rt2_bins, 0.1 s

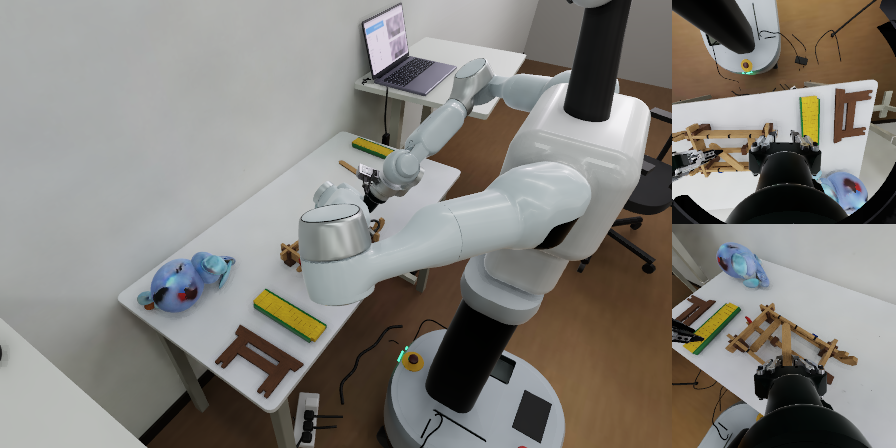R 489 12 87, 44 25 -87, 49 -87 -1, 23. L 429 223 118, 24 -3 -97, 14 99 1, 31. Camera -2 800 962, 41 -62 -67, -84 -55 0

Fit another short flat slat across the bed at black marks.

0 128 129 124 128 128 128 255 128 128 128 128 128 128 159
